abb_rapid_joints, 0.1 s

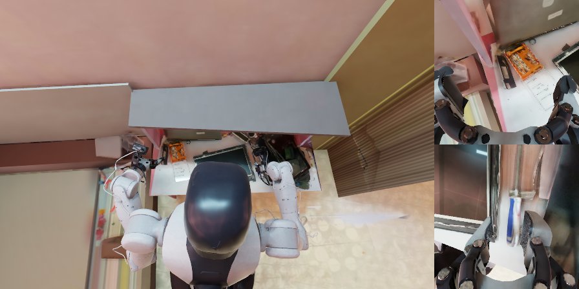R joints -88 -60 86 -112 -53 -6 81, 365 -247 64, 30 27 -91, 37 -92 -14, 39. L joints 109 -81 -122 -134 52 -30 -60, 362 343 240, 81 -22 -55, -27 -96 -2, 120. Camera 50 -12 1342, 33 2 -95, 5 -100 0
T_ROB_R: MoveAbsJ [-87.6,-60.3,86.4,-111.6,-52.6,-6.1,80.7], vmax, fine, tool0;
T_ROB_R: g_MoveTo 38.7;
T_ROB_L: MoveAbsJ [108.5,-80.6,-122.3,-134.4,51.8,-30.0,-60.4], vmax, fine, tool0;
T_ROB_L: g_MoveTo 120.2;

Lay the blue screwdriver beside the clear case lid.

T_ROB_R: MoveAbsJ [-88.1,-60.6,85.5,-108.5,-53.7,-7.5,77.4], vmax, fine, tool0;
T_ROB_R: g_MoveTo 31.8;
